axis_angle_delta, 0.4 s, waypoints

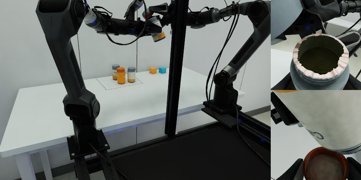R 210 -41 422, 21 97 13, -75 7 65, 50. L 157 -40 361, -13 -98 -15, -96 8 28, 50. Camera -546 377 446, 83 -39 -40, -42 -91 0

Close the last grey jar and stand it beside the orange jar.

right position: -2.1 0.7 1.1; rotation: -0.15 -0.99 0.02 8.9; gripper: 4.2
left position: 0.2 0.0 -0.1; rotation: 0.33 -0.10 0.94 0.5; gripper: 4.4
